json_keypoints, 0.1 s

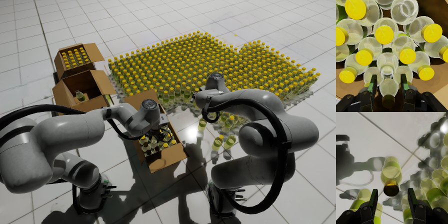R 425 -306 189, -1 0 -100, 94 -34 -1, 56. L 225 28 196, 0 0 -100, -35 -94 0, 47. Camera -236 -65 1104, 59 1 -80, 2 -100 0
{"right": {"points": [426.8, -305.5, 309.5, 389.4, -292.9, 189.9, 461.3, -318.9, 189.1]}, "left": {"points": [224.9, 27.1, 316.3, 213.3, -3.6, 196.2, 236.3, 58.9, 196.5]}}

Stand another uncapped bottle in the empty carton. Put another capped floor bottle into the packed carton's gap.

{"right": {"points": [422.8, -306.5, 295.1, 386.6, -293.2, 175.3, 458.1, -319.0, 175.0]}, "left": {"points": [225.5, 31.2, 300.2, 214.9, 0.9, 180.0, 237.5, 62.8, 180.5]}}
